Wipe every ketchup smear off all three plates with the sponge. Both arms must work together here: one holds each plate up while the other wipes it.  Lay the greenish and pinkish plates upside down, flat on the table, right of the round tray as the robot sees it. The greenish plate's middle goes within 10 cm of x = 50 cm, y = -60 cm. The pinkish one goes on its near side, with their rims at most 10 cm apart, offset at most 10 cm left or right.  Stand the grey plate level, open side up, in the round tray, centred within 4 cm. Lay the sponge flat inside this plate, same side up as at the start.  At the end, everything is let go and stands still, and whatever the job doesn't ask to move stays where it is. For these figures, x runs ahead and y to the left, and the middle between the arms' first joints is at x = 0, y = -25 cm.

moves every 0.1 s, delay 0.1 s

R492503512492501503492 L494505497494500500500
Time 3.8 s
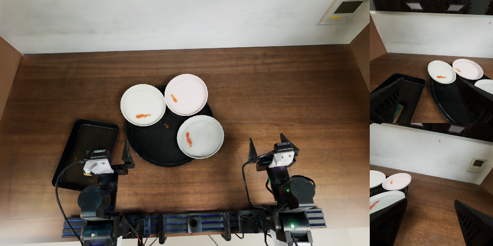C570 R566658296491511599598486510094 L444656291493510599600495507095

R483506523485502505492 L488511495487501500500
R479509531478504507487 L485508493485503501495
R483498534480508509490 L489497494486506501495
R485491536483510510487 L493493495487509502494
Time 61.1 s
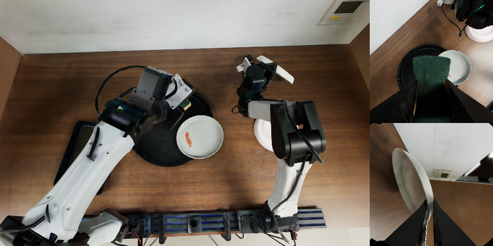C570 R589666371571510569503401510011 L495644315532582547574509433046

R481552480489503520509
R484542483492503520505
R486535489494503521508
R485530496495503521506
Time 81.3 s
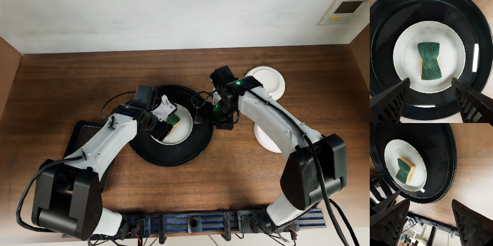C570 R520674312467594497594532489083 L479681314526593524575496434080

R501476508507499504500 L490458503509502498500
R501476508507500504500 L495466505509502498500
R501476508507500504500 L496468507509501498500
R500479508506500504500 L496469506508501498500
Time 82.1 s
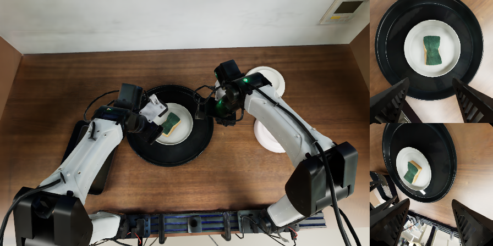C570 R520668314464593502593536492083 L473674310527593525574496433080

L497470506508501499500
L498471507508501499500
L500472510509501499500
R500502500 L500473511509500498500
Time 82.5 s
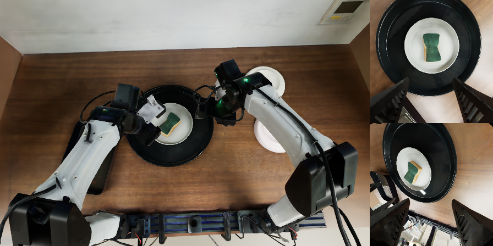C570 R520668315464593502593536492083 L472672309527593524574496433080

R500502500 L501475511509500498500
R500502500 L501475511509500498500
R500503500 L502475510509500499500
R500503500 L502476510508500499500
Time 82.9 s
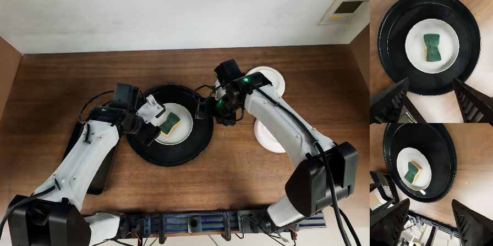C570 R520667315464593502593536492083 L472671309527593525574496433080

R500503500 L501479510507500499500
R500503500 L501488506504500499500
R500503499 L500497501
R500502500
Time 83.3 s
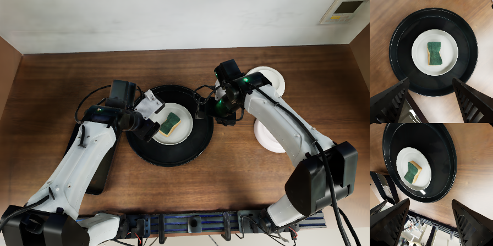C570 R520668315464593502593536492083 L472666311528591531574500433080

hold
hold
hold
hold
hold
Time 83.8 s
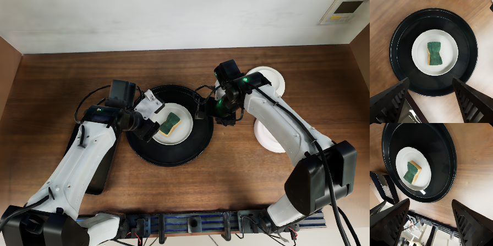C570 R520668315464593502593536492083 L472666311529590531574500433080

hold
hold
hold
hold
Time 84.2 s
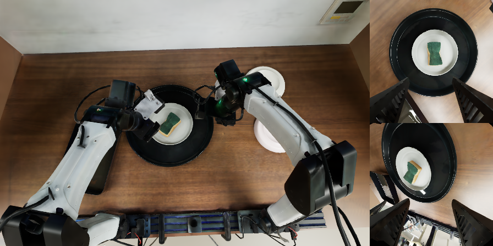C570 R520668315464593502593536492083 L472666311529590532574500433080

hold
hold
hold
hold
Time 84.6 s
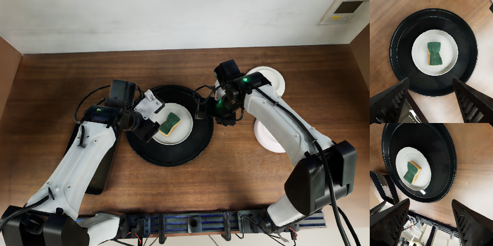C570 R520668315464593502593536492083 L472666311529590532574500433080

hold
hold
hold
hold
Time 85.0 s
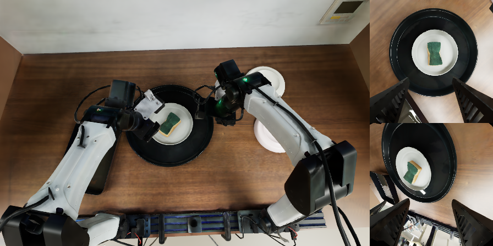C570 R520668315464593502593536492083 L472666311529590532574500433080

done
